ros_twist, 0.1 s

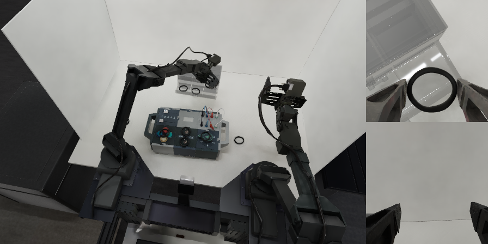R 293 -284 373, 100 4 -3, 4 -100 -6, 67. L 487 -32 125, 38 -30 -88, -60 -80 1, 48. Camera -340 -30 976, 55 9 -83, 16 -99 0

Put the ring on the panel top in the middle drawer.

right_twist: {linear: {x: 0.000, y: 0.000, z: 0.000}, angular: {x: 0.00, y: 0.00, z: 0.00}}
right_gripper: {position: 0.067}
left_twist: {linear: {x: 0.003, y: -0.001, z: -0.046}, angular: {x: 0.00, y: 0.00, z: 0.00}}
left_gripper: {position: 0.024}
